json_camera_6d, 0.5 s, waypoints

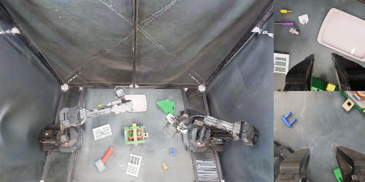R 224 263 1076, -27 62 73, -71 -64 28, 35. L -99 112 1135, -24 7 97, 88 -41 25, 32. Camera 1243, 3 -44 -90
{"right": {"position": [0.224, 0.263, 1.076], "rotation": [-0.646, 0.449, -0.618, -0.715, -0.640, 0.282], "gripper": 0.035}, "left": {"position": [-0.099, 0.112, 1.135], "rotation": [-0.414, -0.910, -0.036, 0.877, -0.409, 0.252], "gripper": 0.032}}

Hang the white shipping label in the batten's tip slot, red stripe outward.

{"right": {"position": [0.224, 0.263, 1.076], "rotation": [-0.645, 0.451, -0.617, -0.716, -0.639, 0.282], "gripper": 0.035}, "left": {"position": [-0.200, 0.106, 1.249], "rotation": [-0.619, -0.782, 0.077, 0.760, -0.572, 0.308], "gripper": 0.026}}
